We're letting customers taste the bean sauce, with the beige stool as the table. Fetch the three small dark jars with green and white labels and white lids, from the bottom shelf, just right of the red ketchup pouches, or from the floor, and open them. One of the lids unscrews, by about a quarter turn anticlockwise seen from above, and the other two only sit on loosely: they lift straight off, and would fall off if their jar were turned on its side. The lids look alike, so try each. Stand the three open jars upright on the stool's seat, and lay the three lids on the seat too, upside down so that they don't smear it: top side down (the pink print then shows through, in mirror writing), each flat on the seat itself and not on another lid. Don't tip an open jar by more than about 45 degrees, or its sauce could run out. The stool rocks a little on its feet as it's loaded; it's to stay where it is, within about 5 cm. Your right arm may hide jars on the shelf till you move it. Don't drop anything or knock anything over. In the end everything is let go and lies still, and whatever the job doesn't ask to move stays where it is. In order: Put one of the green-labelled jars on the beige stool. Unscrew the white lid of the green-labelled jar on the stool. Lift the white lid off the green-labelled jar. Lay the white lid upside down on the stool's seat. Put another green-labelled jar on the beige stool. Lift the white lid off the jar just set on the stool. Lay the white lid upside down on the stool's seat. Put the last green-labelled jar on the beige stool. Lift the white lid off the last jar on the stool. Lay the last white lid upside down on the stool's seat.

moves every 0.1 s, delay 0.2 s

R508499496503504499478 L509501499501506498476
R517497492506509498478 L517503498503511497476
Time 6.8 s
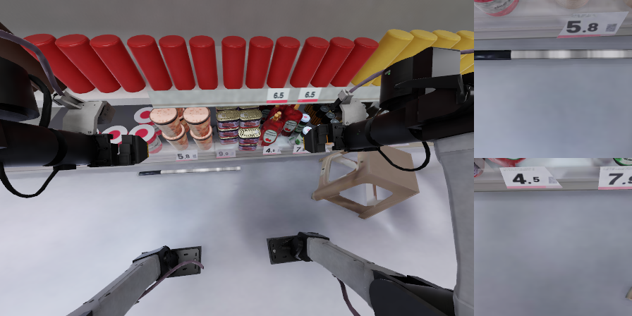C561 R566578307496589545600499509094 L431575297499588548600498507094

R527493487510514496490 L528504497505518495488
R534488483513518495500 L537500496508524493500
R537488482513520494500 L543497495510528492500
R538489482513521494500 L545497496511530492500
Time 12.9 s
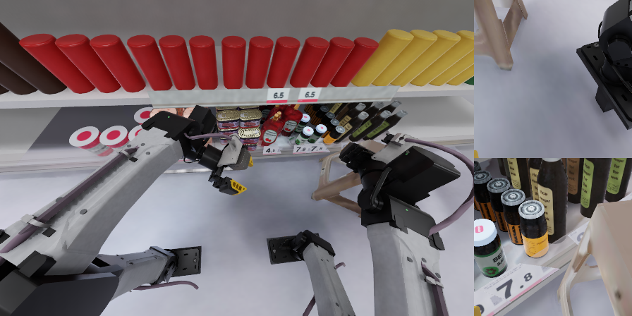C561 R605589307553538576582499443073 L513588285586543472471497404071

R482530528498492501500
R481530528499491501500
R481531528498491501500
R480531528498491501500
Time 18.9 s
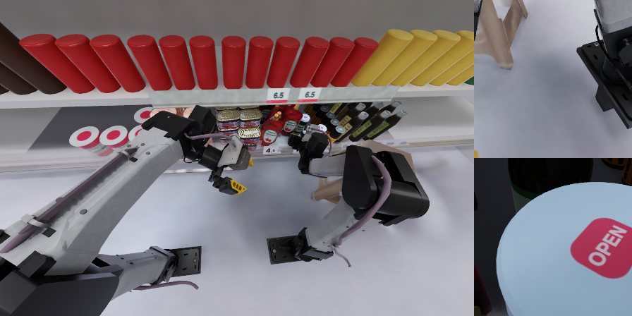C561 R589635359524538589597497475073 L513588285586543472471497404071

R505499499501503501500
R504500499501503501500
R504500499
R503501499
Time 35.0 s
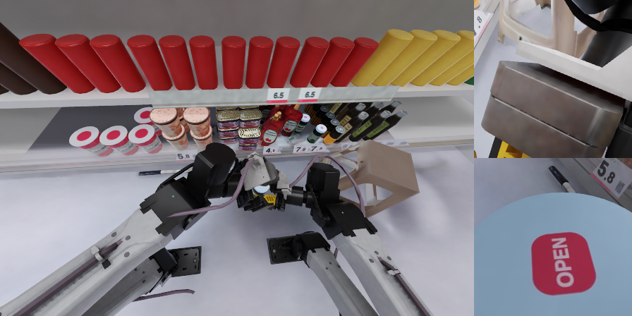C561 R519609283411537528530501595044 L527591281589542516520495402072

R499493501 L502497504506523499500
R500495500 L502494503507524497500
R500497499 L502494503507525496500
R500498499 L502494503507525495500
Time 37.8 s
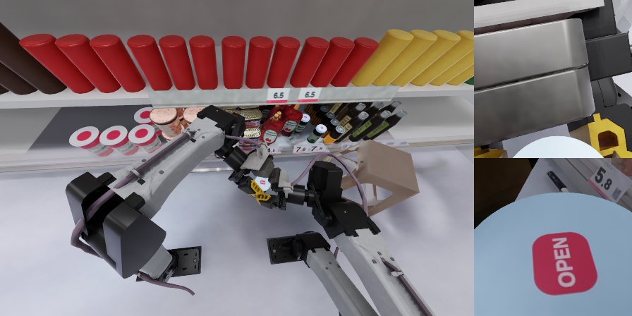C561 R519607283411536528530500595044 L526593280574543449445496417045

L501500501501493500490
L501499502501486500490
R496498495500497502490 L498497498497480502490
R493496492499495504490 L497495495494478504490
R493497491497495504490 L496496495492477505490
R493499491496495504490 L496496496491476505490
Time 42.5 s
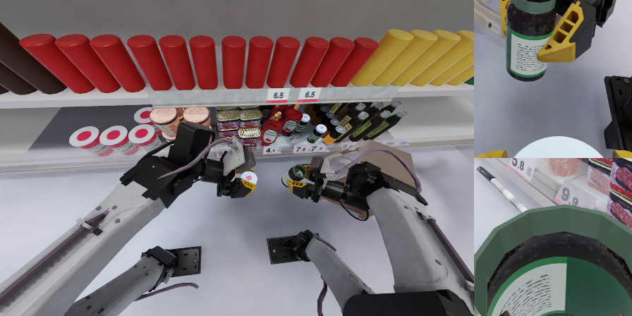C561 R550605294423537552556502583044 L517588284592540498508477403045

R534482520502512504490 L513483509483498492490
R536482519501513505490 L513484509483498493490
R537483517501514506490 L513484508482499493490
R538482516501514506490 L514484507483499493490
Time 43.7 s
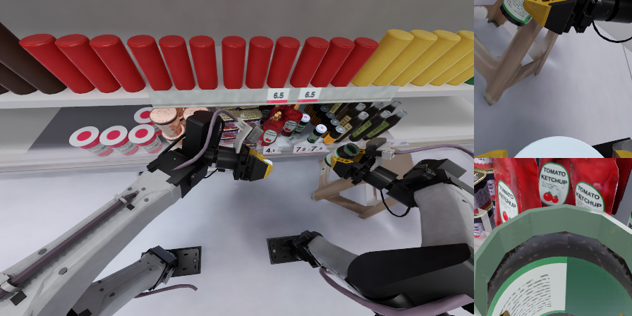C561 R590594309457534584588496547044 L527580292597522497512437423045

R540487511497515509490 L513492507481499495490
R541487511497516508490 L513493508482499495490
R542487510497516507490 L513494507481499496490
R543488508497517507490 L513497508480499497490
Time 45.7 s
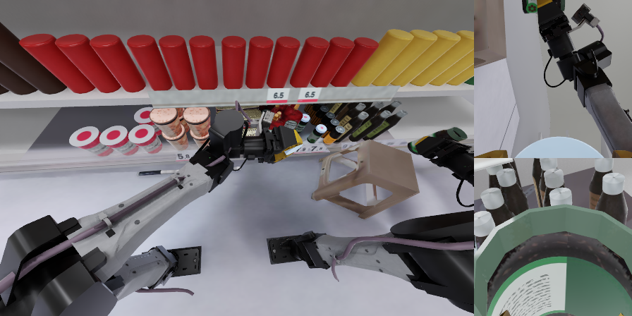C561 R659581314521532592596508475044 L544570301600499505499400493045

R515511502500503497490 L510491512492497496490
R513514502500503497490 L510491512492497496490
R509518500499503500490 L509492510495497497490
R506525499498503503490 L508493511496497497490
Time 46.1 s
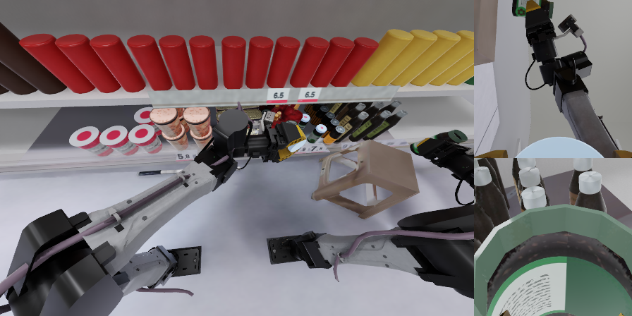C561 R665584316524531592596506473044 L546569303600496508496400505045

R505525498498503503490 L508493510497498497490
R505523498498503503490 L507494510497498497490
R505522498498503503490 L507494509497498498490
R505520499498503502490 L507494509498498498490
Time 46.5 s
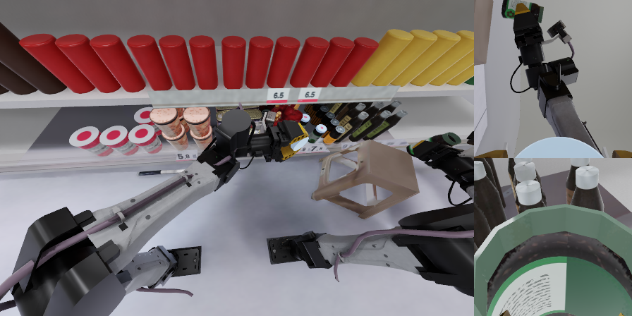C561 R666588316524530592596505473044 L547568304599495510494401511045

R505519499498503502490 L507493509498499498490
R504519498498503502490 L507495509498499498490
R504519498498503502490 L507496509
R504517498498503502490 L506496508
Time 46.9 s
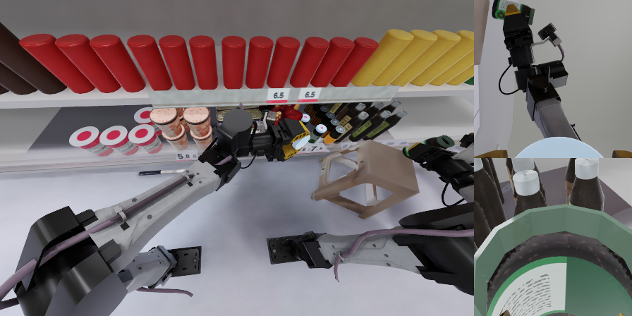C561 R666591316524530592596505473044 L548567305599494512493401514044

R505514498498503502490 L505495508
R505511499498503502490 L505495507
R505510499498503502490 L505495507
R505510499498503502490 L505496507
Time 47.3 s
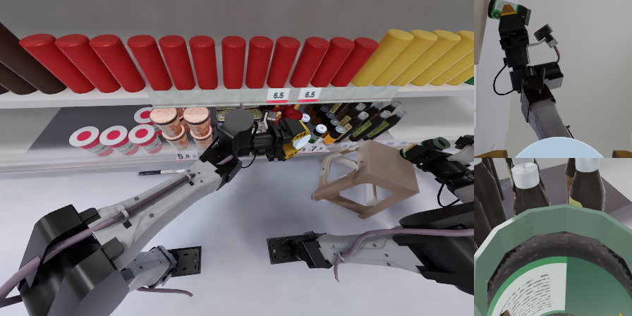C561 R666593316524530592596506473044 L549567305599494512493402516044

R505510499498503502490 L503497505
R504509499498502502490 L502498503
R503506499 L501498501
R501503499
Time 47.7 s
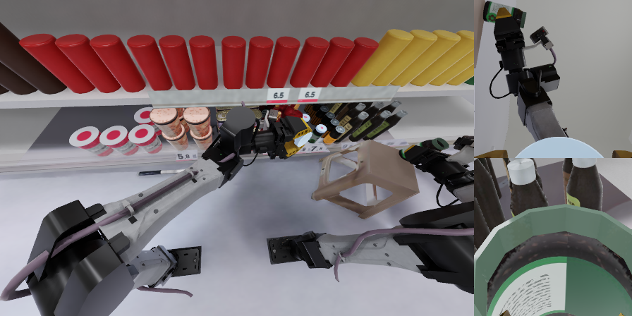C561 R666595316525531592596506472044 L550567307599494512492402515045

hold
hold
R500500499500500500527
R500500499500500500527
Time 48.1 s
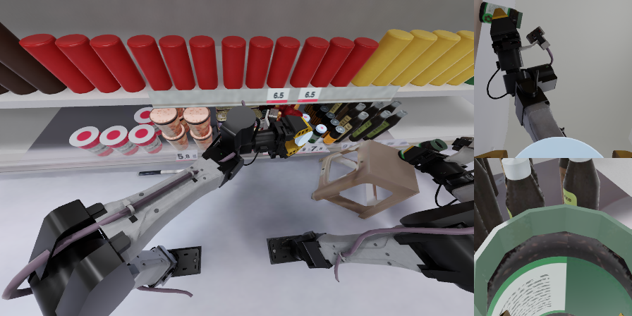C561 R667596316525532591596507471044 L550566307599493513491402515045

R500500499500500500516
hold
hold
hold
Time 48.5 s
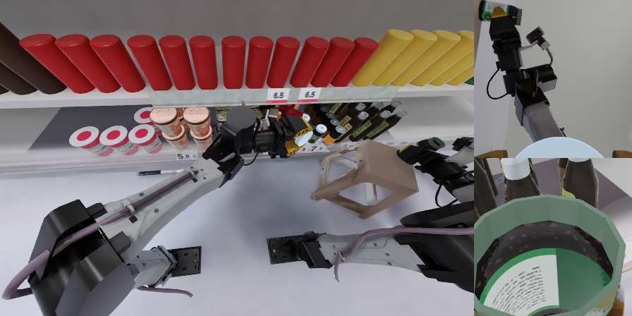C561 R667596315526532591595507471070 L550566307599493512491402515044

R498492494
R497484488
R495472480
R494456477502499495500
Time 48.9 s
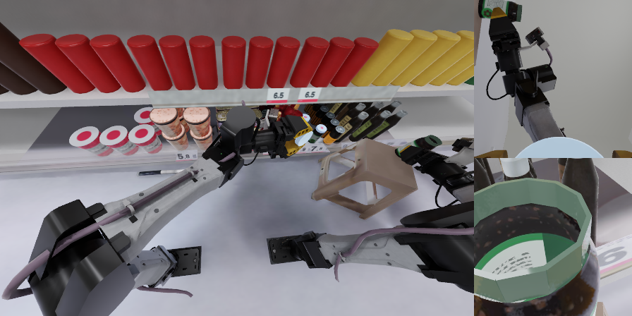C561 R667597314525534591595509470070 L550566307599493512491402515044

R488446478503498492500
R482445479504498491500
R472455484505497492500
R465465487506497493500
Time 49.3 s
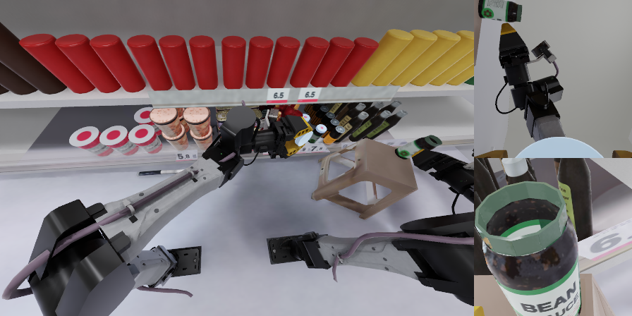C561 R665590306526535590594512468070 L550566307599493512491402515044

R457481491506497496500
R455492495506498499500
R455497497506498501500
R454498498506499503500
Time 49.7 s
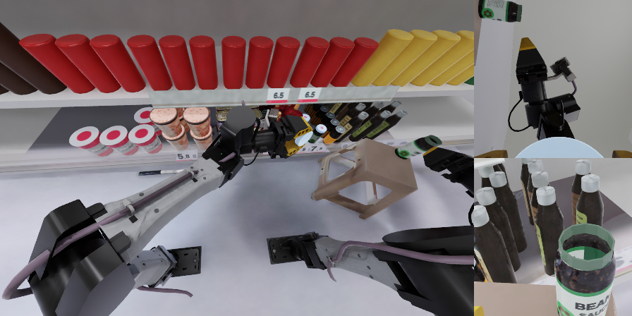C561 R655578301527527592595505470070 L550566307599493512491402515044

R453498499506498503500
R453498500506497503500
R452499502507495502500
R452500503507493502500
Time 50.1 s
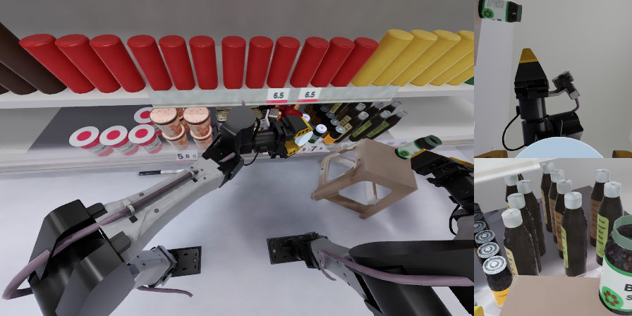C561 R641576298529520594595505470070 L550566307599493512491401515044

R451501503506492503500
R451501502506490504500
R451500502506489503500
R452501502506488502500
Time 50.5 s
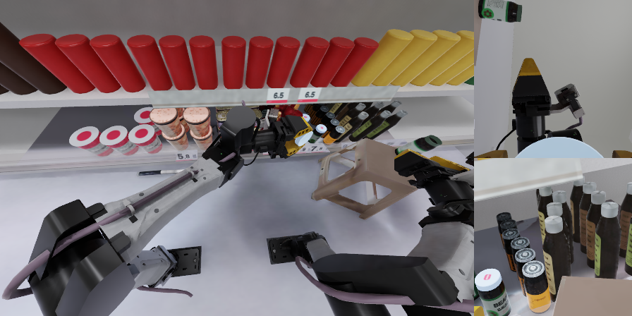C561 R627574298524513596597506475070 L550566307599493512491401515044

R451502502505488502500
R451503501505488503500
R451502501505488503500
R452502501505488503500
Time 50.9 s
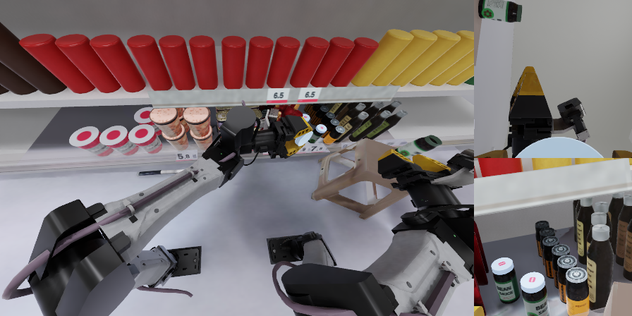C561 R612572297515506599599505485070 L550566307599493512491401515044

R453503500505487503500
R454503500505487504500
R454504500504485505500
R455504499504484505500
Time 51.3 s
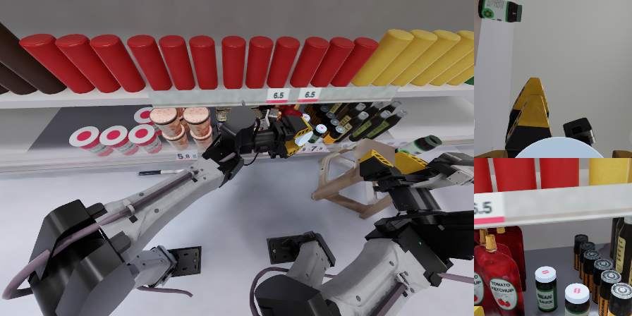C561 R596570296503498600600501497070 L550566307599493512491401515044

R455503499504483505500
R454504499503482506500
R454505498503481507500
R456504498503481506500
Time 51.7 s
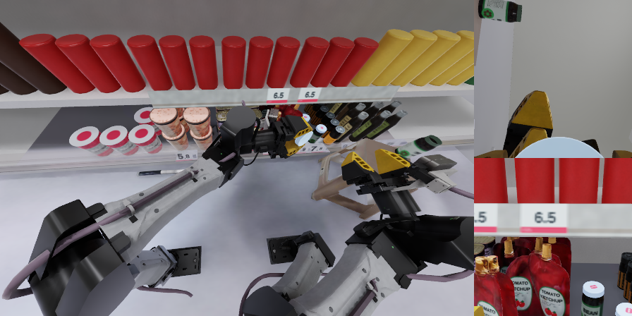C561 R581569295486491599599498514070 L550566307599493512491401515044

R471506499500487508500
R475506500499489508500
R475504499501489505500
R475502499502489503500
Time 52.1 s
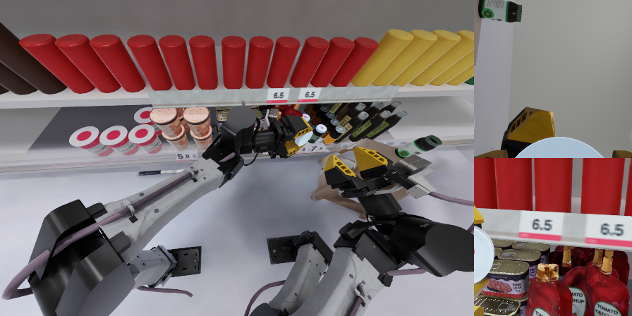C561 R568568294468487594595498532070 L550566307599493512491401515044

R484503500501493504500
R487504501500495504500
R488503501501496504500
R490502502501496504500
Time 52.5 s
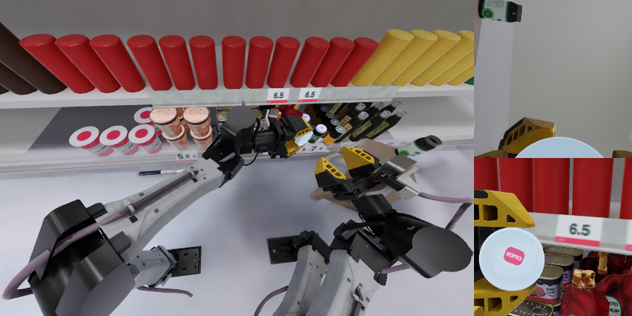C561 R560568293457485589590497543070 L550566307599493512491401515044

R493503502501498504500
R494502502501498503500
R494502502501498503500
R494502503501498503500
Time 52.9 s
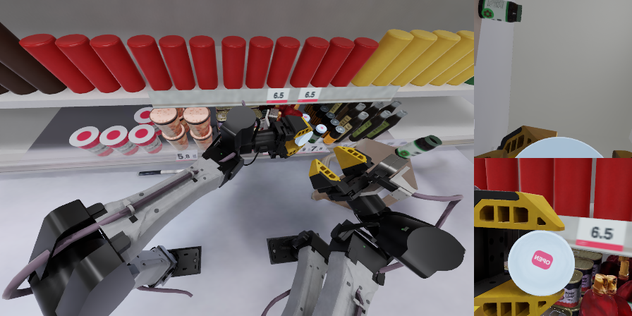C561 R556568293451484586587497549070 L550566307599493512491401515044

R494502503502499503500
R497502503501500503500
R501502503501502502500
R503503503501502502500
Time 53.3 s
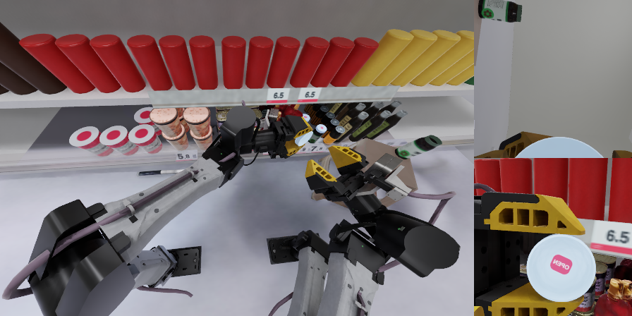C561 R553568293448483583585498553070 L550566307599493512491401515044

R502503503501502502500
R502503503500502502500
R503503503500502503500
R502502503
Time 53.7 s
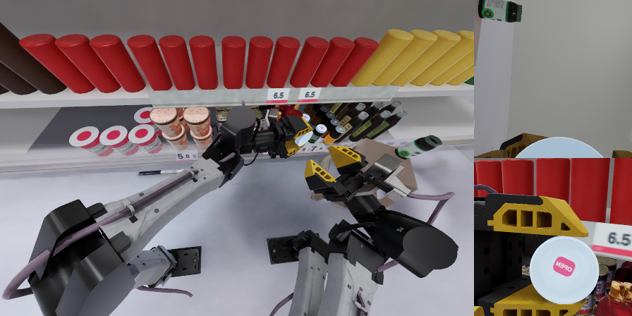C561 R553568293448482583585497553070 L550566307599493512491401515044

R501501502
hold
hold
hold
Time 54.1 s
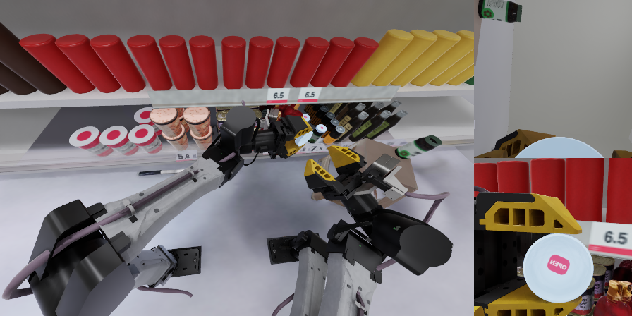C561 R553568293449481584586499551070 L550566307599493512491401515044

hold
hold
R497500503
R495500506
R493498510
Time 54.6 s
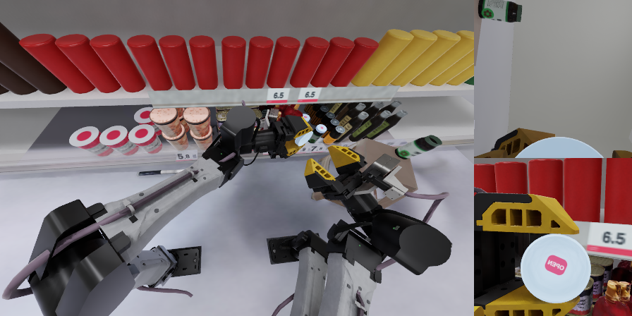C561 R553568294449481584586500551070 L550566307599493512491401515044

R494494511503502497500
R495490512504503496500
R497487514504504496500
R497486515504504497500
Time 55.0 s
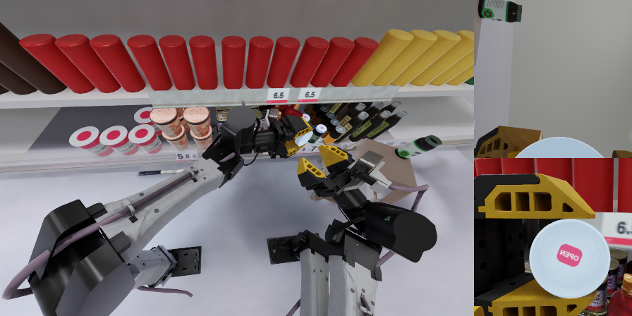C561 R549571296447483583584503554070 L550566307599493512491401515044

R497486515504504497500
R500487511503504498500
R500488510503504498500
R499487509503503498500
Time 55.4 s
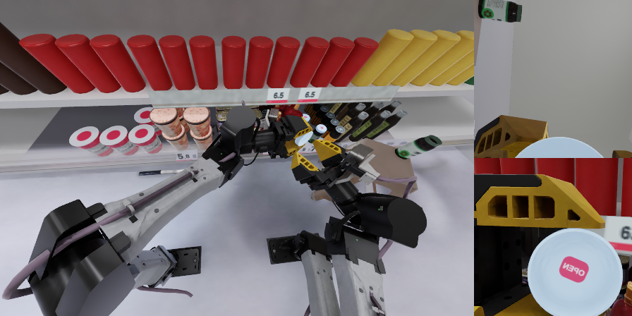C561 R547571300447483583584501554070 L550566307599493512491401515044

R497487509502502499500
R498487510502502499500
R498488509502502499500
R498488509502502499500
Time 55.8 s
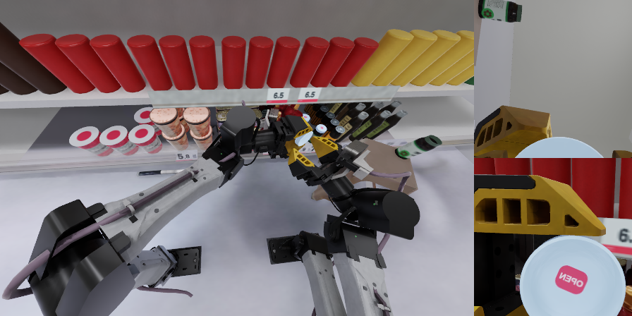C561 R545571303448483584585501553070 L550566307599493512491401515044

R498486507503501498500
R500486505503501498500
R501487503503501498500
R501488502503501499500
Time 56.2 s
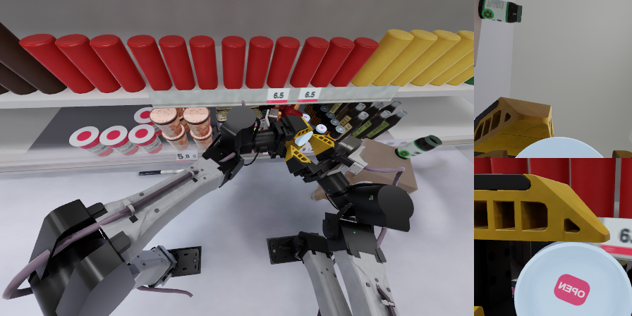C561 R544571305449483584585501552070 L550566307599493513491401515044

R500488502503500499500
R500488502503500499500
R500489501
R499492499
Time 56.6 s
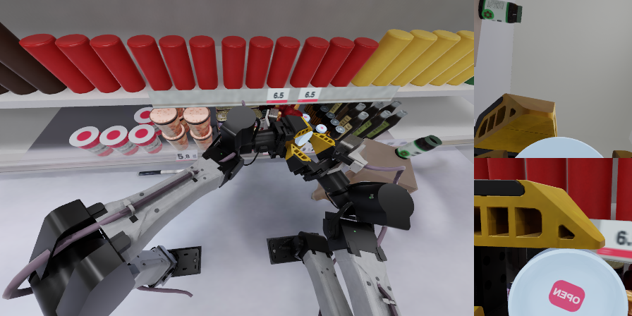C561 R545570305450483585586501551070 L550566307599493513491401515044

R499496499
hold
hold
hold
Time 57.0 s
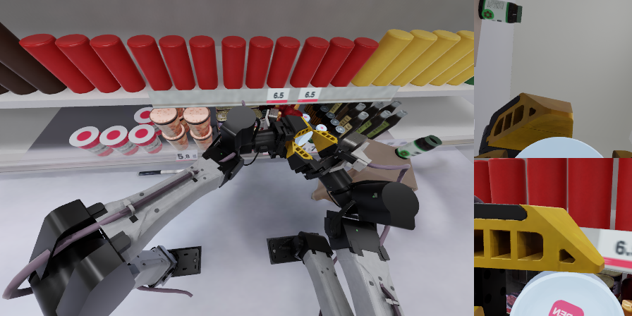C561 R544568306450482584586499551070 L550566307599493513491401515044

hold
R500499500500500500464
R500500500500500500464
R500500500500500500484
R498500499500498499490
R498500499500498499490
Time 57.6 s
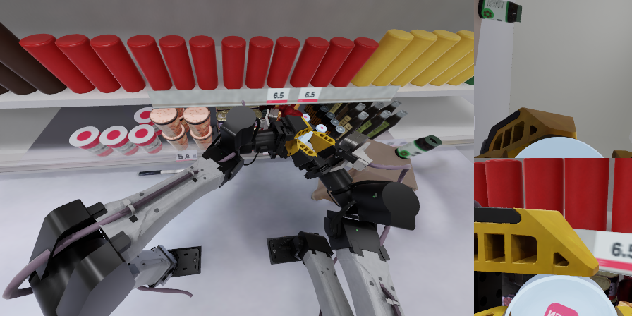C561 R545568306451481585587499550045 L550566307599493512491401515044

R498500499500499500490
L500500500499500500527
L500500500499500500527
L500500500499500500516
hold
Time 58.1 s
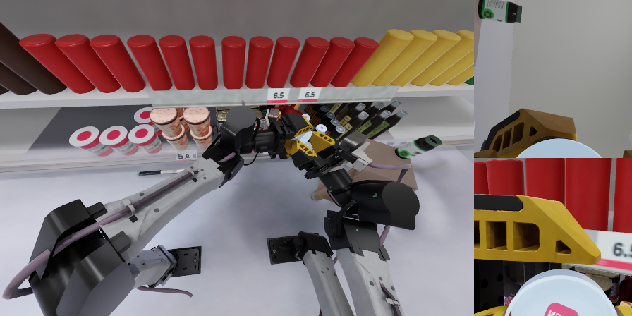C561 R545568306450481584586499551045 L550566307599493513491401515062

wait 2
R507502492
R512504483
R521509477496502500490
R526519477490503502490
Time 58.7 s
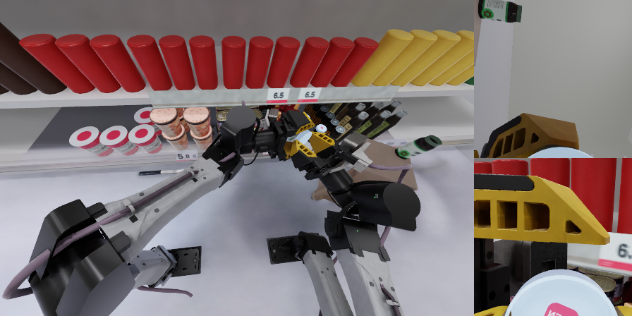C561 R545566304449480584586497551045 L550566307599493513491402515070

R529525488482505505490 L490501499
R528525495479506506490 L480502498
R528518501479508505490 L469505494505501502500
R530508504483510501490 L461506489511502503500
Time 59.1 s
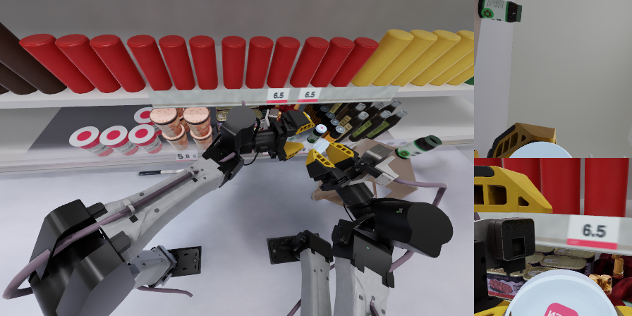C561 R555570299458489590590504543045 L550567307599493512491402516070

R533508507484512499490 L464504486520504504500
R535509509484513498490 L471506483525507505500
R537509509483514497490 L477510483528508507500
R541510510483516496490 L479513483528508507500
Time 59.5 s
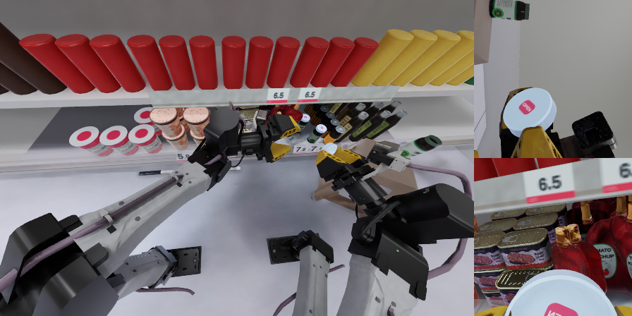C561 R564575300468510594593522529045 L541568305599495511494400508070

R543511510482517496490 L480512482530508507500
R543513509481517497490 L479510482531508506500
R544514508480518497490 L479509483533508506500
R545514506480518497490 L479509483533508505500
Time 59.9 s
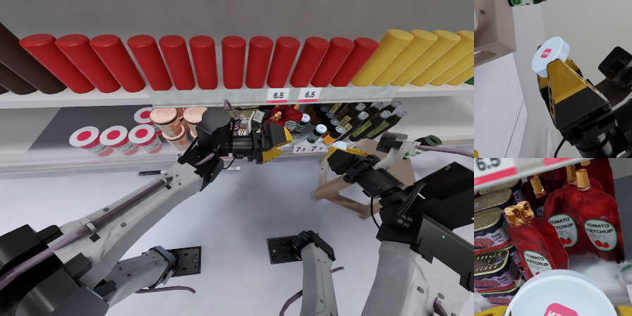C561 R575577303480530593595527512045 L536572301600502503503401486070

R545514505479518498490 L480509484534508505500
R544514505479518499490 L480508484534508504500
R543515504478518499490 L480507485535509504500
R542515503478518499490 L481505486536509503500
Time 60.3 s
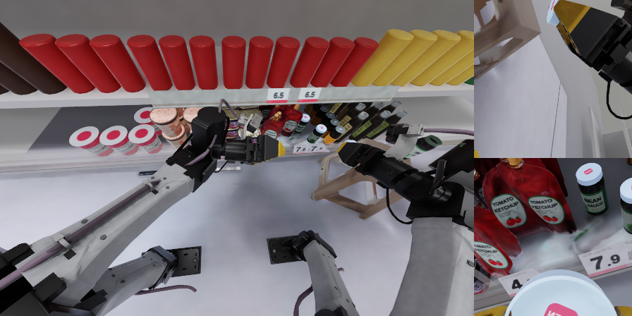C561 R587580306494550586595528490045 L531576297599511497509408462070

R541515503478518500490 L481502487537509503500
R539513503479518500490 L482497488538509502500
R538513503479519501490 L482494489539510501500
R538514502478519501490 L483493490540510500500
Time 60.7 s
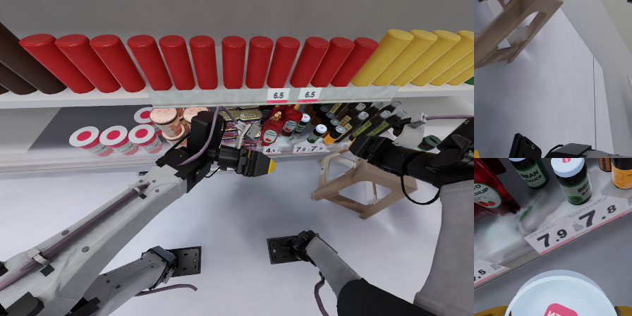C561 R600585309506570571592524469045 L527582292597522492513419442070

R539514502478519502490 L483495491539510501500
R539513502478519501490 L483497491538510501500
R540513502478519501490 L484497493539509501500
R541513502479519500490 L483499494538508502500
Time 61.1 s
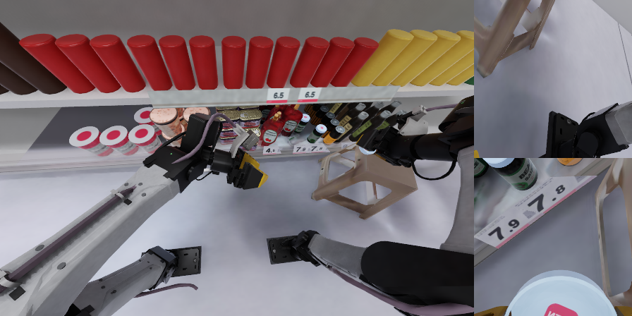C561 R611588311513585551585517450045 L522585288595530489510439422070

R544514501483516500490 L483500494537508503500
R544514500487513499490 L483502495536507504500
R531510497492509499490 L487500498528505502500
R528512493495507500490 L487501498525505502500
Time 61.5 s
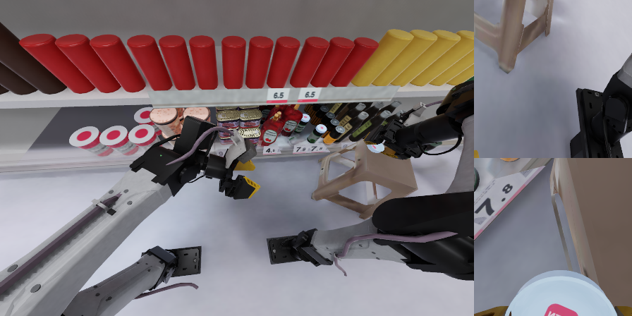C561 R623591315518593531577507437045 L518586284592537490504464407070

R526513492496506500490 L487505497521504503500
R527515493497505501490 L487506497520504503500
R520514494497503501490 L489505497516502502500
R514515494498502500490 L491506498510501502500
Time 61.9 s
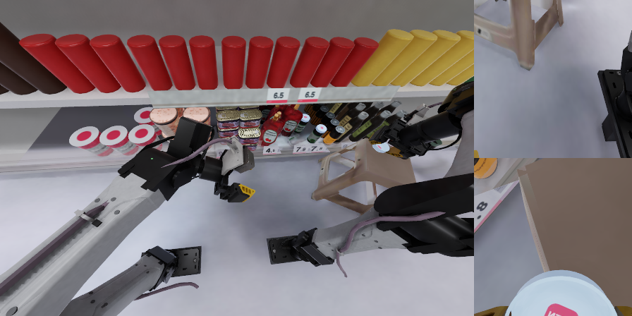C561 R630594316520594527574504433045 L515587283591541493499486401070

R509514495 L493507499505500501500
R506518492497502501490 L494506499
R503520488496502502490 L494506499
R503518489497502502490 L494506499
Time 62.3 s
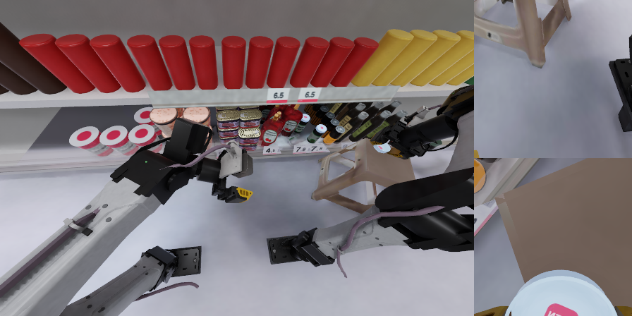C561 R634597317521594527574503432045 L514586282590543496497496400070

R503517488497502502490 L496504499
R503514488497502501490 L498501499
R502513488497502501490
R502509487498502501490
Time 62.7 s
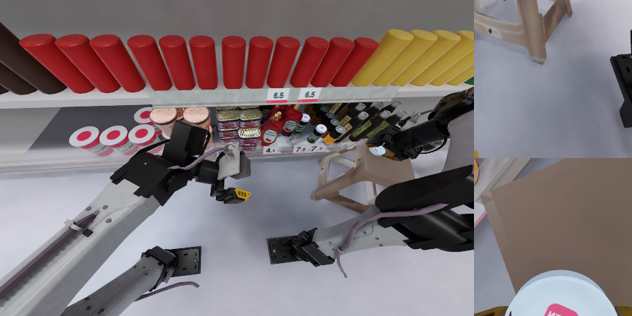C561 R635601317520594526573503432045 L513588282590543496498496400070

R501506487
R502504487
R501503488
R501502488
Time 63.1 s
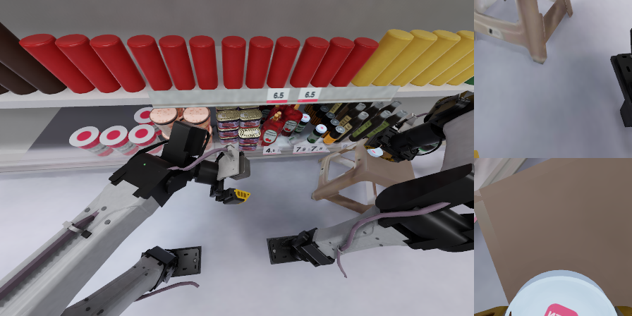C561 R635603317520595526573503432045 L513588282590543497498497400070

R501502488
R501500490
R500500494
R500500497
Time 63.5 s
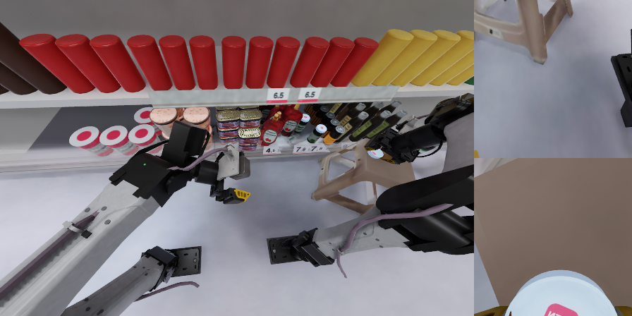C561 R635604315520595525573503431045 L513588282590543497498497400070

hold
hold
R500500499499500500526
R499500499499500500526
